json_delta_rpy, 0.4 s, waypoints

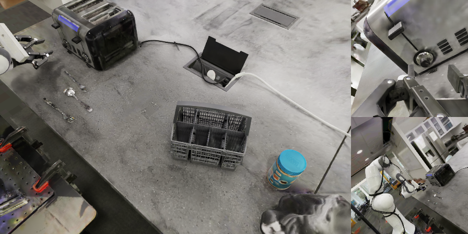R 492 328 101, 94 13 -32, -9 -80 -59, 51. Camera 153 -614 750, 47 38 -80, 62 -78 0

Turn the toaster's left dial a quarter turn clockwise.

{"arm": {"position": {"x": 0.8, "y": 2.5, "z": 0.5}, "rotation": {"roll": -0.3, "pitch": 0.6, "yaw": -0.5}, "grip": 0.57}}
